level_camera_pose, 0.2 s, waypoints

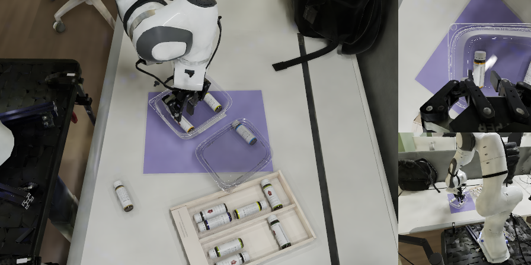R -43 827 568, -12 98 -12, 75 17 64, 38. Camera 878, 0 85 53, 100 0 0
R489707392488598488575517564038

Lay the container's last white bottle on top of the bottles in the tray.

R489707392484598486575521563042
